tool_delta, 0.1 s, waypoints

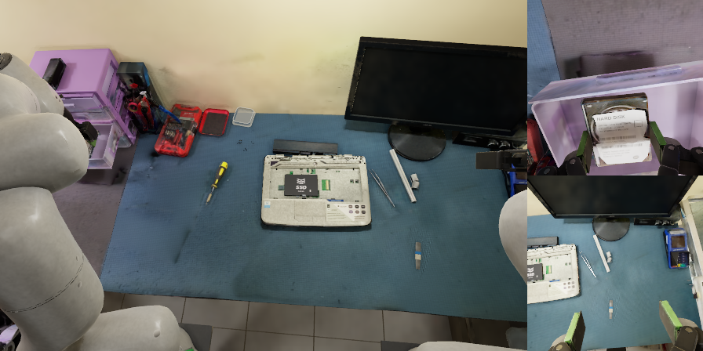R 385 571 320, 5 87 49, 100 -2 -6, 88. L -603 859 595, 0 100 7, -100 0 4, 69. Camera 983, -6 88 47, 100 7 0

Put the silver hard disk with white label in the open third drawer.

L497500531500499500460
